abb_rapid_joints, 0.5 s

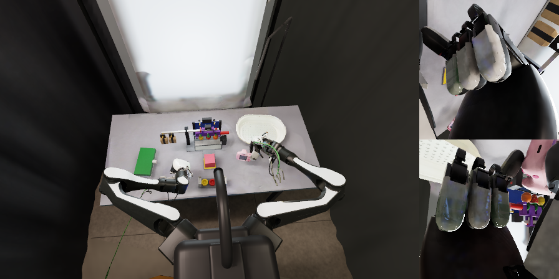R joints -22 -37 49 -31 -25 -3, 378 -229 114, -20 59 -78, -91 18 37, 24, tips 33 93 72, 37 46 78, 25 72 2, 41 69 -11, 56 66 -23. L joints 37 -57 20 82 73 -28, 274 174 73, -16 -19 -97, 99 -1 -16, 0, tips 30 -85 69, 31 -63 74, 11 -76 7, 25 -76 -5, 40 -76 -18. Camera -139 41 1219, 50 -3 -87, -5 -100 1
T_ROB_R: MoveAbsJ [-22.2,-36.7,49.4,-30.6,-25.5,-3.2], vmax, fine, tool0;
T_ROB_R: g_MoveTo 24.2;
T_ROB_R: Set_thumb [32.7,93.3,72.3];
T_ROB_R: Set_index [36.8,46.2,77.5];
T_ROB_R: Set_middle [25.0,71.7,1.7];
T_ROB_R: Set_ring [40.6,68.7,-10.6];
T_ROB_R: Set_little [56.1,65.7,-22.8];
T_ROB_L: MoveAbsJ [37.2,-56.9,19.5,82.3,73.1,-28.3], vmax, fine, tool0;
T_ROB_L: g_MoveTo 0.0;
T_ROB_L: Set_thumb [29.9,-84.8,68.5];
T_ROB_L: Set_index [30.6,-63.2,74.1];
T_ROB_L: Set_middle [10.8,-76.3,7.1];
T_ROB_L: Set_ring [25.3,-76.4,-5.0];
T_ROB_L: Set_little [40.5,-76.1,-17.8];

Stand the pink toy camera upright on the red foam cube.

T_ROB_R: MoveAbsJ [-5.0,-64.4,53.5,-30.5,-49.6,-4.7], vmax, fine, tool0;
T_ROB_R: g_MoveTo 0.0;
T_ROB_R: Set_thumb [32.7,93.4,72.3];
T_ROB_R: Set_index [36.8,45.5,77.8];
T_ROB_R: Set_ring [40.7,68.7,-10.5];
T_ROB_L: MoveAbsJ [38.4,-58.5,20.1,82.5,74.5,-28.3], vmax, fine, tool0;
T_ROB_L: Set_thumb [29.8,-85.3,68.7];
T_ROB_L: Set_index [30.6,-62.7,74.3];
